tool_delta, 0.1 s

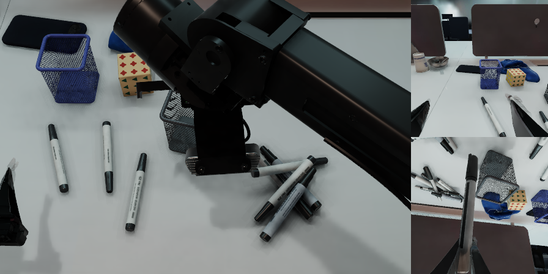R 7 460 368, 7 81 59, -100 9 -1, 12. L -303 527 275, 4 1 100, 100 -1 -4, 88. Camera 687, -2 85 53, 100 2 0

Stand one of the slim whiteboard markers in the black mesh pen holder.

R489507505501498500488 L500500500
